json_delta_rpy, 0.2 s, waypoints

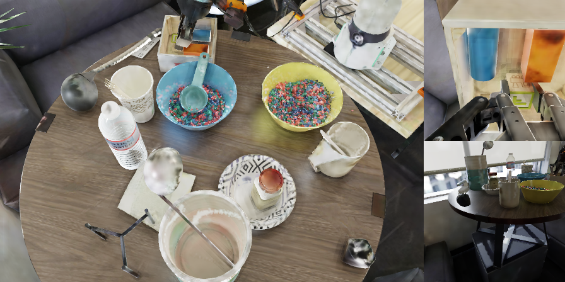R 530 -245 37, 21 -24 -95, 73 68 -1, 29. Camera 892 263 679, -32 -34 -89, -73 68 0

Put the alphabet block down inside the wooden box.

{"arm": {"position": {"x": 5.7, "y": -5.5, "z": -3.8}, "rotation": {"roll": -0.4, "pitch": -1.1, "yaw": -0.8}, "grip": 0.05}}
